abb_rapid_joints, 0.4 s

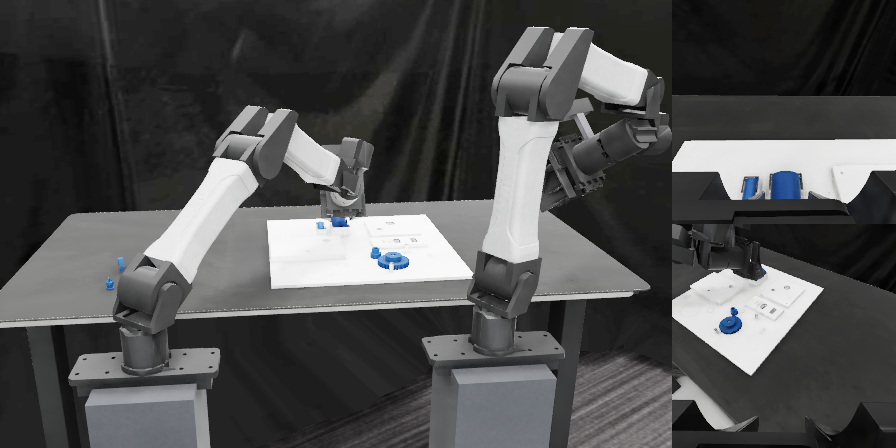R joints -59 95 77 -78 -54 -97, 239 -431 157, 67 46 -58, 57 -82 1, 48. L joints -38 146 112 4 -35 -18, 563 -83 39, 92 2 -40, 2 -100 0, 45. Camera -843 66 496, 94 -9 -32, -10 -100 0
T_ROB_R: MoveAbsJ [-59.4,94.7,76.7,-77.6,-54.4,-97.3], vmax, fine, tool0;
T_ROB_R: g_MoveTo 47.8;
T_ROB_L: MoveAbsJ [-38.4,145.7,112.5,4.0,-35.4,-18.0], vmax, fine, tool0;
T_ROB_L: g_MoveTo 44.7;

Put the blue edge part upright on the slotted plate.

T_ROB_R: g_MoveTo 48.2;
T_ROB_L: MoveAbsJ [-35.1,122.3,79.0,23.9,-33.8,-13.9], vmax, fine, tool0;
T_ROB_L: g_MoveTo 31.6;
